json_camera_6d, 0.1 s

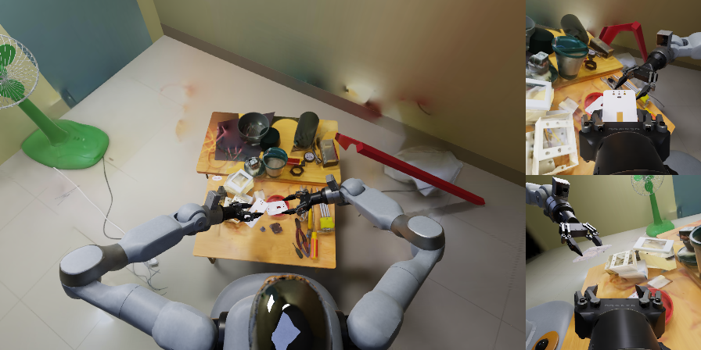R 87 133 1321, -92 26 30, 8 -63 78, 74. L -25 141 1261, 74 -1 67, 61 41 -68, 66. Camera 1352, -1 -48 -88
{"right": {"position": [0.087, 0.133, 1.321], "rotation": [-0.385, -0.737, -0.556, 0.076, -0.625, 0.777], "gripper": 0.074}, "left": {"position": [-0.025, 0.141, 1.261], "rotation": [0.269, -0.912, -0.310, 0.612, 0.410, -0.676], "gripper": 0.066}}

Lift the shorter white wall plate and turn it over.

{"right": {"position": [0.090, 0.123, 1.335], "rotation": [-0.509, -0.633, -0.583, 0.049, -0.698, 0.715], "gripper": 0.074}, "left": {"position": [-0.026, 0.140, 1.260], "rotation": [0.394, -0.872, -0.291, 0.647, 0.488, -0.586], "gripper": 0.025}}
